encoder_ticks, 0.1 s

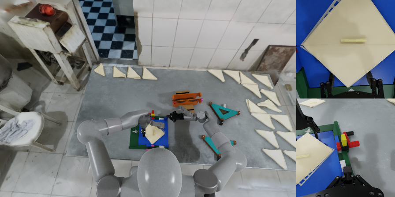R joints 51 50 -71 -69 53 -7 55, 494 -120 66, 20 90 -38, 98 -22 0, 0. L joints -95 23 114 -94 -45 58 -44, 390 72 32, 0 1 -100, -100 2 0, 70. Camera 14 45 1227, 49 -1 -87, -1 -100 0
2630,2619,1239,1262,2651,1966,2669,0,964,2310,3342,981,1535,2709,1550,70

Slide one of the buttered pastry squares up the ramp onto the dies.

2630,2619,1239,1262,2651,1966,2669,0,948,2292,3351,981,1502,2710,1565,55
